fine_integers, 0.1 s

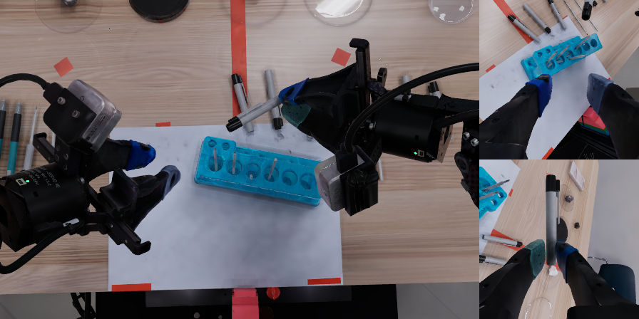R 283 -45 173, 32 83 -45, 59 20 78, 9. L 222 78 185, 30 -70 -64, -62 -66 42, 30. Camera 157 8 698, 13 -1 -99, -3 -100 0
28301,-4466,17309,-10883,-23827,-16034,892,22213,7779,18455,22775,-6772,7118,2966

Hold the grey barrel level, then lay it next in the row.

28831,-2127,17904,-8421,-24946,-15583,0,22206,7750,18461,22772,-6771,7119,2991
